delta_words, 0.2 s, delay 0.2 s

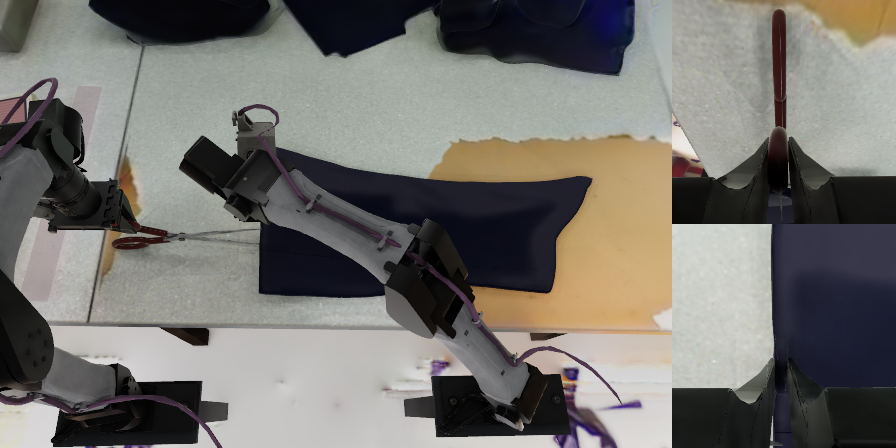R -101 779 340, -2 85 52, 100 -1 5, 9. L -320 751 287, -2 100 -3, -2 3 100, 12. Camera 852, 4 93 37, 100 -4 0

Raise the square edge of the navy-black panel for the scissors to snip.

R right 0 close 9 L right 16 down 1 near 6 tipaway 1 ccw 2 tipright 2 close 12
